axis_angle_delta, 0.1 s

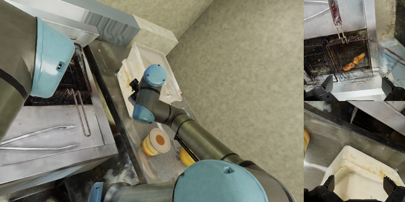R 459 -303 223, 39 -44 -81, 76 65 0, 88. L 380 311 418, 47 1 -88, -3 100 0, 88. Camera -49 207 776, 53 -61 -58, -23 -77 60

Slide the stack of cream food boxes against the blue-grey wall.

right position: 3.0 0.5 -5.7; rotation: -0.16 -0.11 -0.98 14.7
